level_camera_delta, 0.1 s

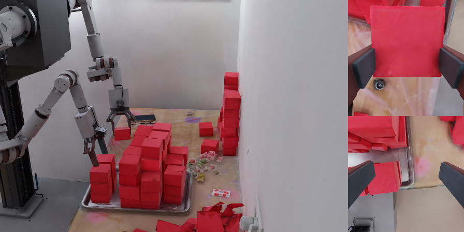R -255 782 1360, 25 97 -4, -21 2 -98, 78. L -222 854 1712, 10 84 -53, -98 0 -19, 60. Camera 990, 0 41 91, 100 0 0

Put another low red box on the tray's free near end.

R500500500500500500500 L487496499499503500497
